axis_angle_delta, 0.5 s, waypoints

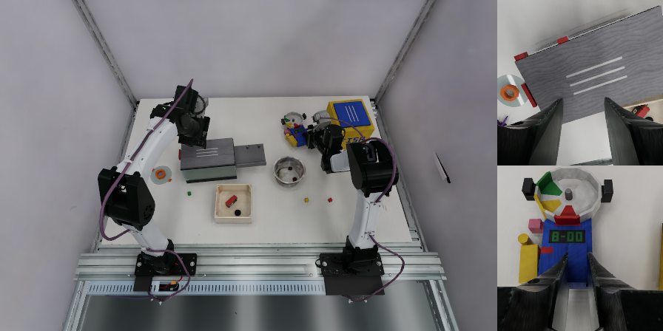R 515 -208 59, 90 33 -27, 34 -94 -3, 16. L 377 205 187, 45 -13 -88, -22 -98 3, 42. Camera -177 15 966, 51 2 -86, 0 -100 -2

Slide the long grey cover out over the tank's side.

right position: 0.1 0.6 -1.0; rotation: -0.13 -0.59 0.79 3.2; gripper: 0.0
left position: 2.4 -0.1 -1.6; rotation: 0.69 0.42 -0.59 3.8; gripper: 4.1
